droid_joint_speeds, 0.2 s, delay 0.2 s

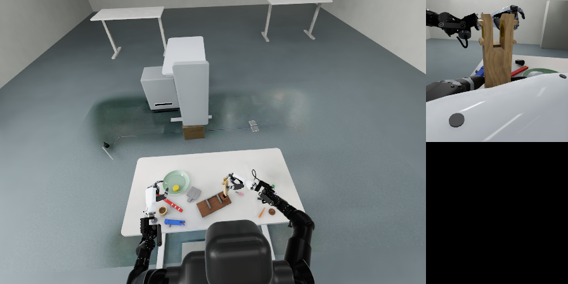R joints 59 -26 11 56 -45 9 24, 482 -51 212, -19 98 -4, 98 20 1, 25, tips -26 116 186, -32 166 206, -38 125 157, -59 130 148, -79 136 140. L joints -4 19 -80 -75 97 26 -20, 486 319 237, 70 -70 -15, 63 52 58, 44, tips 9 109 197, 11 186 203, 23 127 151, 45 133 146, 66 138 140. Camera -45 34 1238, 65 -2 -76, -5 -100 -2

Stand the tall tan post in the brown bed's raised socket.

[0.00, -0.02, 0.00, 0.04, -0.01, -0.02, -0.01, 1.00, 0.000, 0.000, 0.000, 0.000, 0.000, 0.000, 0.000, 0.000, 0.000, 0.000, 0.000, 0.000, 0.000, 0.000, 0.000, 0.00, 0.00, 0.00, 0.00, 0.00, 0.00, 0.00, 0.55, 0.000, 0.000, 0.000, 0.000, 0.000, 0.000, 0.000, 0.000, 0.000, 0.000, 0.000, 0.000, 0.000, 0.000, 0.000]
